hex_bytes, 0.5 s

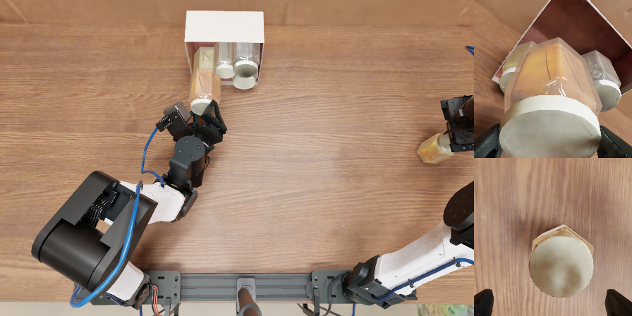R 525 664 282, 27 96 4, 2 4 -100, 76. L -69 666 339, 11 21 97, 77 -64 5, 64. Camera 791, 2 95 31, 100 -2 0

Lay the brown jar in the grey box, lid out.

83C80A81D7D97E48232E47E681580F7CC825827C22
